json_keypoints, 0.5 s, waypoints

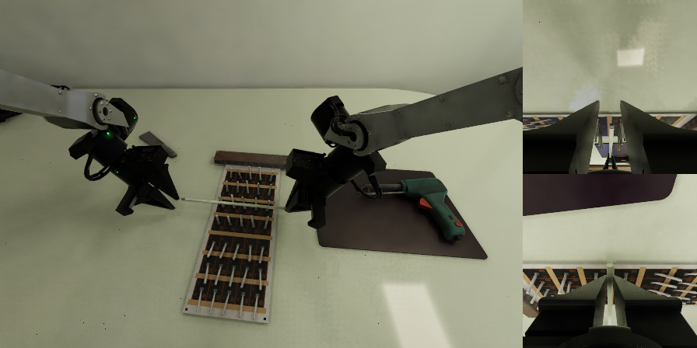R 341 -61 52, 6 49 -87, -99 11 -1, 6. L 367 190 37, -5 -50 -86, 99 -11 1, 24. Camera 30 1 476, 69 -1 -72, 0 -100 1
{"right": {"points": [333.4, -119.6, 156.2, 353.7, -62.1, 52.0, 328.0, -59.2, 51.8]}, "left": {"points": [373.5, 250.0, 140.3, 389.2, 187.6, 36.7, 345.6, 192.4, 36.4]}}

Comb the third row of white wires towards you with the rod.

{"right": {"points": [333.6, -120.7, 118.4, 350.2, -62.5, 14.4, 330.4, -60.4, 14.3]}, "left": {"points": [373.4, 250.0, 140.2, 389.6, 187.5, 36.6, 345.0, 192.4, 36.3]}}
